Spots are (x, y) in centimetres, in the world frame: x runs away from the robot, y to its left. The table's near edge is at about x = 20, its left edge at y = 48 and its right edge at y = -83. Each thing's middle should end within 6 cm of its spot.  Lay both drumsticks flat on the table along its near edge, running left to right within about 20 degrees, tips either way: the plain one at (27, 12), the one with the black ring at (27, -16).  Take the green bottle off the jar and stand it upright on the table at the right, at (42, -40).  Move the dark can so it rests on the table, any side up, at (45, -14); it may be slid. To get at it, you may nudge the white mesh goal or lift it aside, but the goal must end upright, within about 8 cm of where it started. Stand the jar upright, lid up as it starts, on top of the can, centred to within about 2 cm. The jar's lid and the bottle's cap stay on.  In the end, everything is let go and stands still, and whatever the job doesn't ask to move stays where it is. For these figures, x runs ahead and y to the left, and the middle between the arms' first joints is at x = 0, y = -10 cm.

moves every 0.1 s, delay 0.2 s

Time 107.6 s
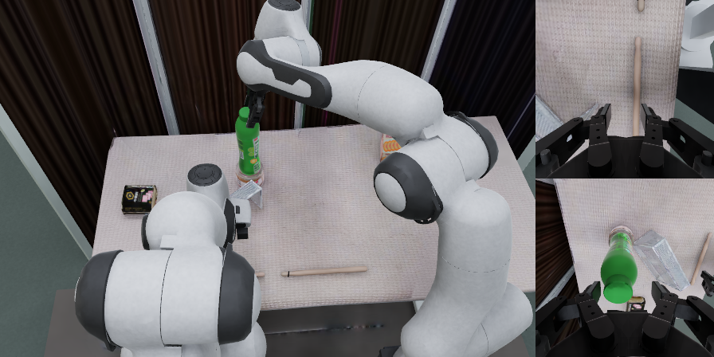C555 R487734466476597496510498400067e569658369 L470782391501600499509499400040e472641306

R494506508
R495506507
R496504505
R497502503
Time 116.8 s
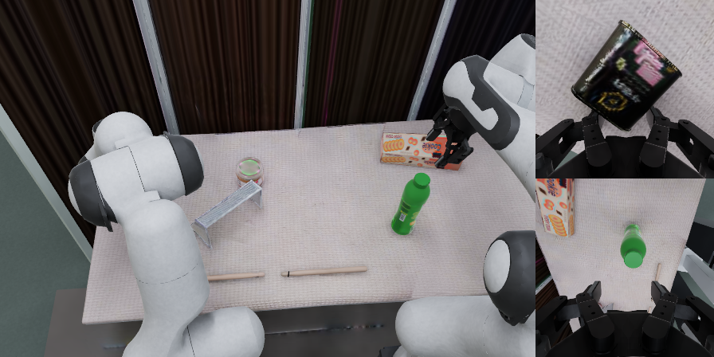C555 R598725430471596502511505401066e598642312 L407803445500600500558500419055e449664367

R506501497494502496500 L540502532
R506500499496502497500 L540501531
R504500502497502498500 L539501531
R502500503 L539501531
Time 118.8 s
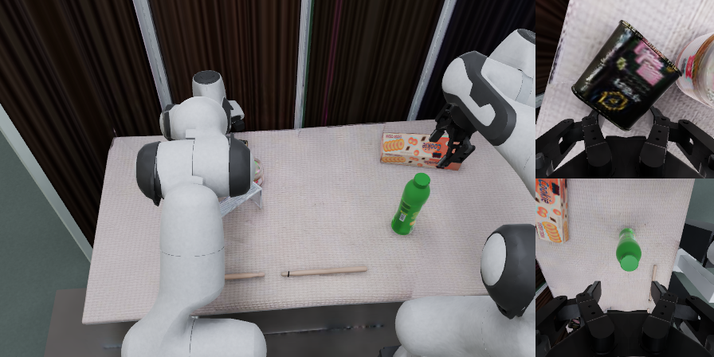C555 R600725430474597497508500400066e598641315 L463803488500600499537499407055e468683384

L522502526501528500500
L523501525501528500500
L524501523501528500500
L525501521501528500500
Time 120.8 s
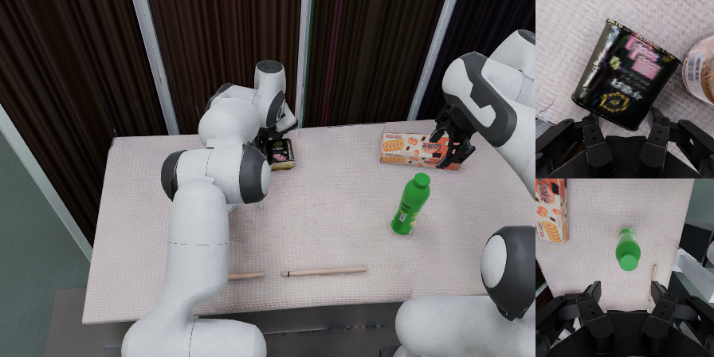C555 R600725429474597497508499400066e598641314 L503804496501600499416500446055e475695390

L521495461502516501500
L518493453502509501500
L516492448502506501500
L514491444502503501500
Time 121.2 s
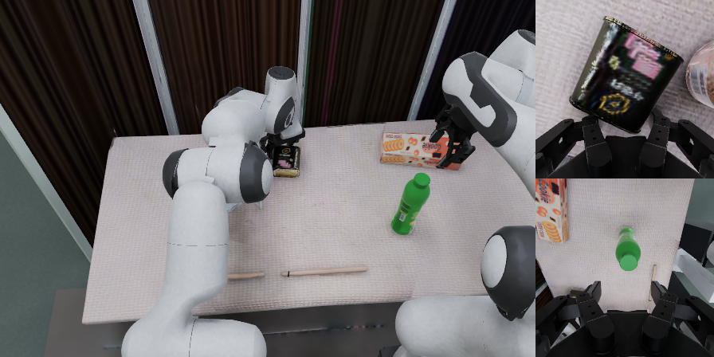C555 R600725429474597497508499400066e598641314 L512806488501600498407500463055e476690388

L513490443503501501500
L512490442503500501500
L512490442503499501500
L513489442503499501500
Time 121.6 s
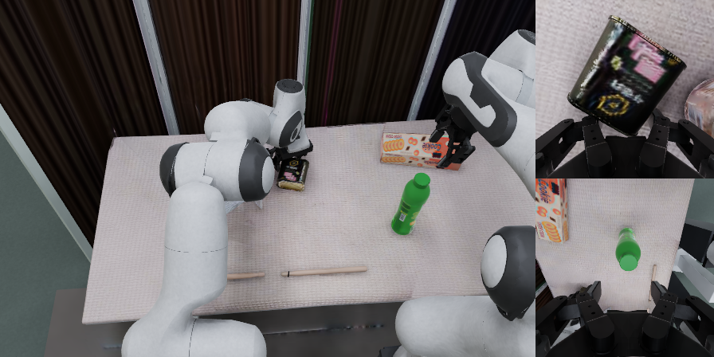C555 R600725429474597497508499400066e598641314 L516806476501600498406500465055e477682384

L513490442503499501500
L513490445503499501500
L511490450503499501500
L509490457503499501500
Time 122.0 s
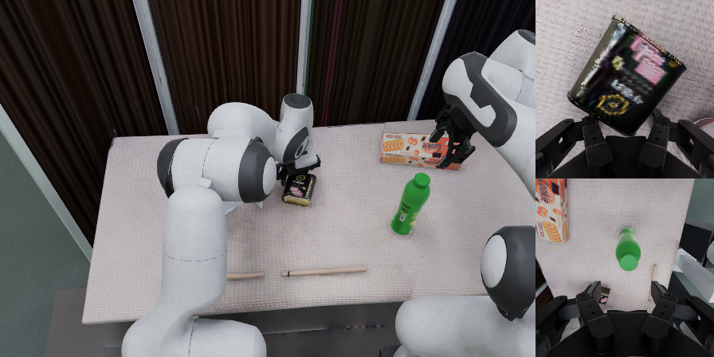C555 R600725429474597498508500400066e598641314 L521806461501600497406500465055e478674378

L505490469504499501500
L503490475504499501500
L503491478504499501500
L504492479504499501500
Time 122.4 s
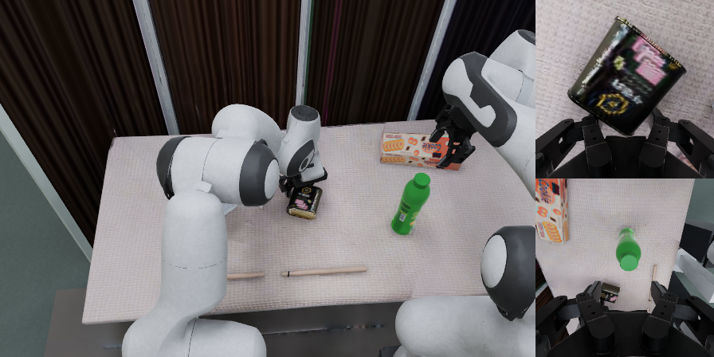C555 R600725429474597498508500400066e598641314 L524806453500600497406499465055e479670375

L504492480503499500500
L504493481503499500500
L504493482503499500500
L505493483503499500500
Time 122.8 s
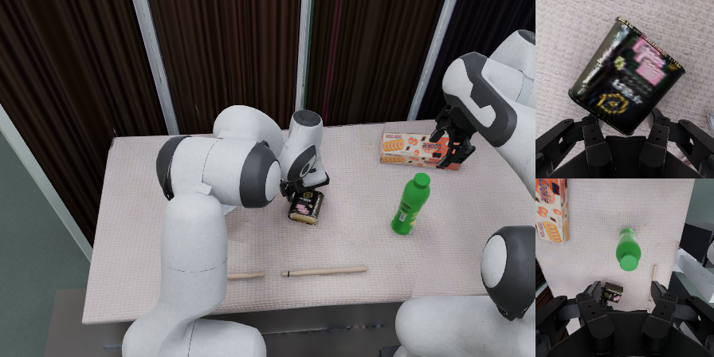C555 R600725429474597498508500400066e598641314 L524805450500600497406499465055e480668373

L505493483503499500500
L504493485503499500500
L503494488504499500500
L503494491504499500500
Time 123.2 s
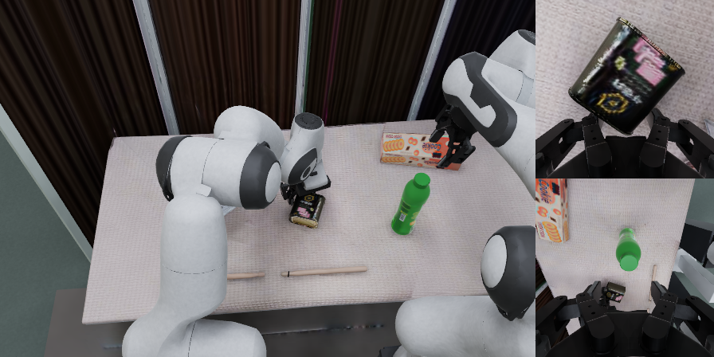C555 R600725429474597498508500400066e598641314 L525805447500600497406499465055e480667372

L502494492504499500500
L502494493503499500500
L502494493503499500500
L502494493
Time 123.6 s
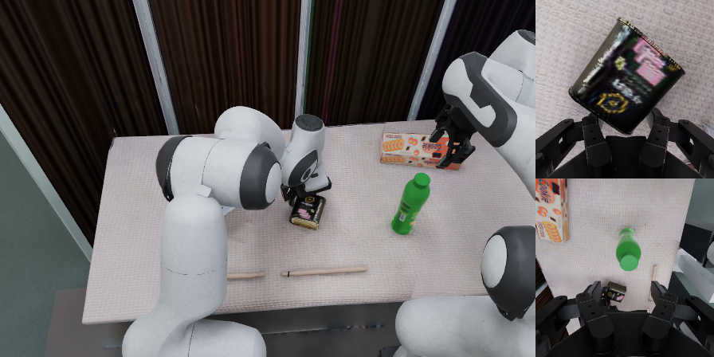C555 R600725429474597498508500400066e598641314 L525805446500600498406499465055e480666371

L501495495
L500496498
L499497500
L499499502
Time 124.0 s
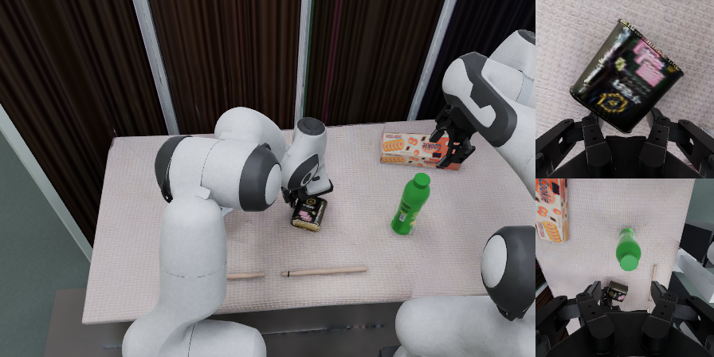C555 R600725429474597498508500400066e598641314 L526804444500600500407500464055e480665370

L499501503
L499502503
L499502502
L499502502
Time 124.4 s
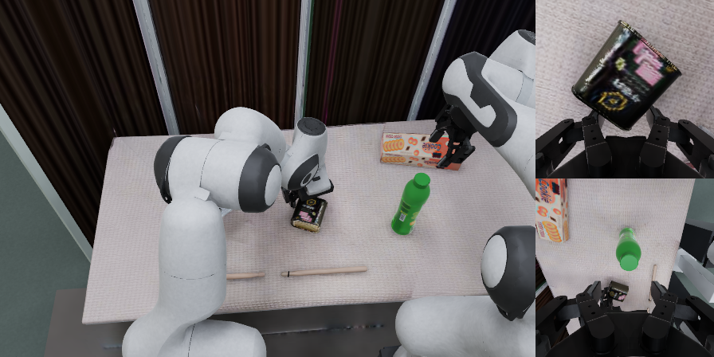C555 R600725429474597498508500400066e598641314 L526803444500600500407500464055e480664369

L500502502
L501502501
L502502501
L502502501
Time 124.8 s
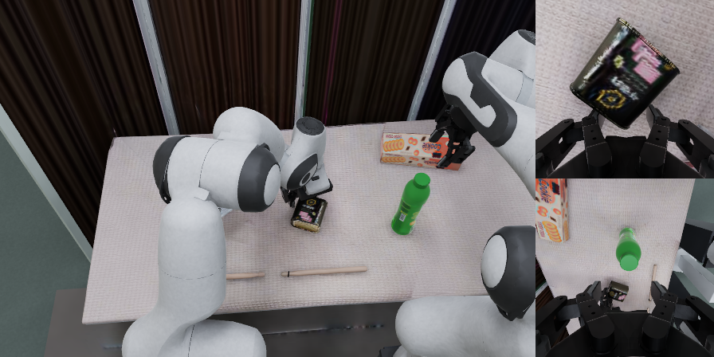C555 R600725429474597498508500400066e598641314 L525803445500600500407500464055e480664369

L501502501
L501502501
L500502502
L500501502
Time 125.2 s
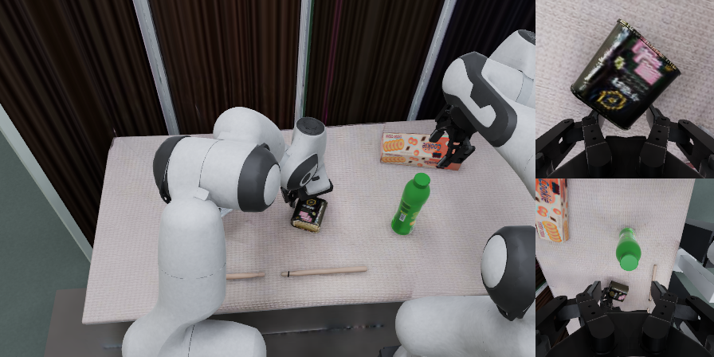C555 R600725429474597498508500400066e598641314 L526803444500600500407500464055e480664370

L500501502
L500501502
L500500502
hold
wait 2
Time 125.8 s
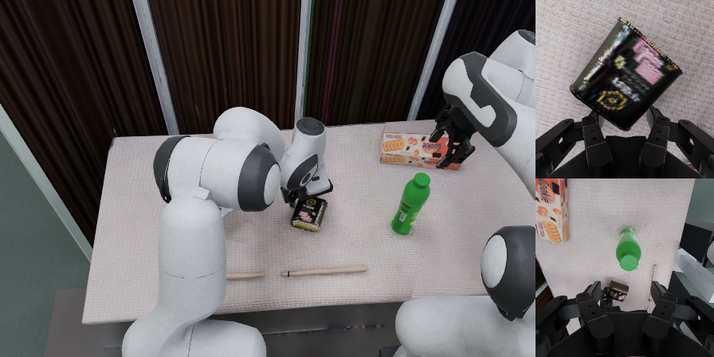C555 R600725429474597498508500400066e598641314 L526804445500600500407500464055e480665370

hold
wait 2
L497492506500501500530
L495484513500500500530
L494470515500500500527
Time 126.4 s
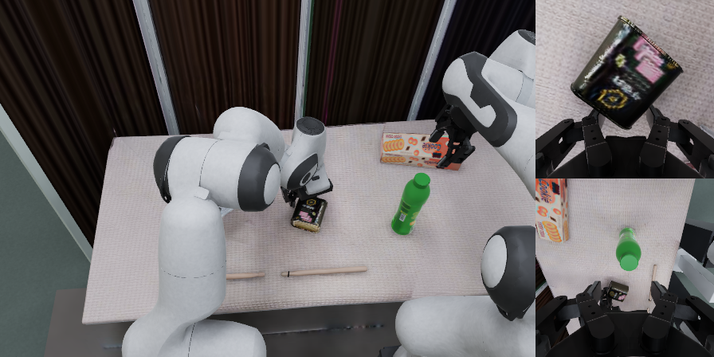C555 R600725429474597498508500400066e598641314 L526803445500600500407500464057e479665370

L494459512499500501518
L490453511499502501509
L485451510499505500500
L477457512498508500500
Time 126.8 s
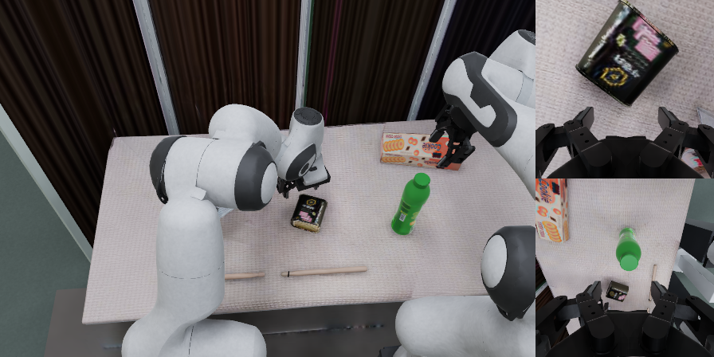C555 R600725429474597498508500400066e598641314 L524796451500600501406500466084e477663369

L470463514498510500500
L466472517498512500500
L465478518498513499500
L466485519497513499500
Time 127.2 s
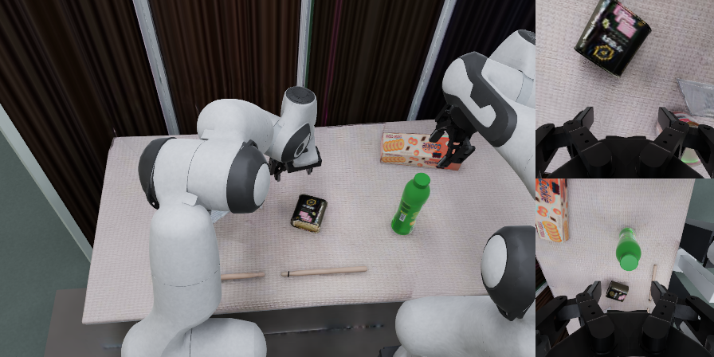C555 R600725429474597498508500400066e598641314 L514784459499600502403499477084e473660366

L467490520497513499500
L468496522497513499500
L470502524497513498500
L473508523497512498500
